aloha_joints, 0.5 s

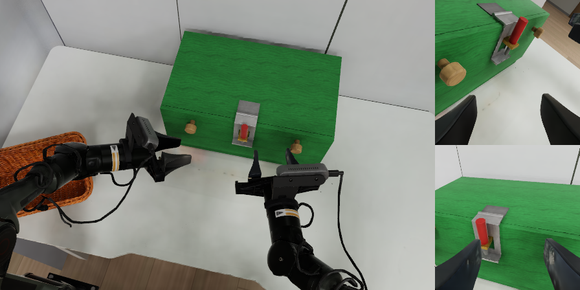R joints 50 83 -35 53 -44 -37, 347 -96 255, 95 25 -21, 25 -97 -1, 60. L joints -3 90 -42 83 -53 -73, 341 102 211, 43 -83 -36, -73 -55 40, 59. Camera 12 -48 990, 42 8 -91, 20 -98 0
[-0.047, 1.578, -0.737, 1.456, -0.918, -1.266, 0.59, 0.881, 1.442, -0.613, 0.929, -0.768, -0.649, 0.60]

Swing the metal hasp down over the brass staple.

[-0.047, 1.578, -0.737, 1.456, -0.918, -1.266, 0.60, 0.866, 1.349, -0.552, 0.961, -0.720, -0.701, 0.60]
